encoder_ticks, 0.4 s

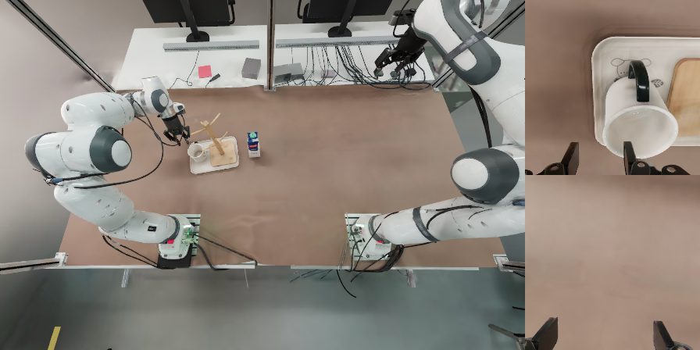R joints 14 1 -9 -87 3 93 -4, 580 -457 493, 5 5 -100, 17 -98 -4, 85. L joints -8 16 9 -117 -9 108 -7, 466 501 146, -42 -9 -90, 21 -98 0, 42. Camera -41 32 1055, 32 2 -95, 0 -100 -2
2211,2065,1945,1063,2077,3102,2003,85,1954,2234,2149,721,1948,3275,1969,42

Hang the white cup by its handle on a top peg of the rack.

2211,2065,1945,1063,2077,3102,2003,85,1945,2255,2145,665,1933,3354,1975,42
